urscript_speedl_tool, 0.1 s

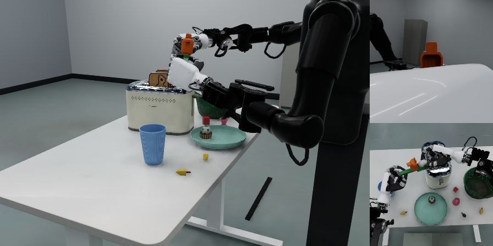R 7 127 1194, 2 -10 -99, -99 -13 0, 26, tips -45 122 184, -47 170 203, -49 123 148, -68 130 137, -88 137 128. L 3 140 1109, 12 -49 86, -98 -19 2, 14, tips 36 116 189, 39 168 200, 43 125 148, 65 130 141, 85 134 133. Camera 403, 0 31 95, 100 0 0

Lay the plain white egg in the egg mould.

speedl(in_tool([-0.016, -0.002, 0.010, 0.00, 0.00, 0.00]), a=5) # right
rq_move(255) # right
set_thumb([0.000, 0.000, 0.000]) # right
set_index([0.000, 0.000, 0.000]) # right
set_middle([0.000, 0.000, 0.000]) # right
set_ring([0.000, 0.000, 0.000]) # right
set_little([0.000, 0.000, 0.000]) # right
speedl(in_tool([0.000, 0.000, 0.000, 0.00, 0.00, 0.00]), a=5) # left
rq_move(255) # left
set_thumb([0.000, 0.000, 0.000]) # left
set_index([0.000, 0.000, 0.000]) # left
set_middle([0.000, 0.000, 0.000]) # left
set_ring([0.000, 0.000, 0.000]) # left
set_little([0.000, 0.000, 0.000]) # left
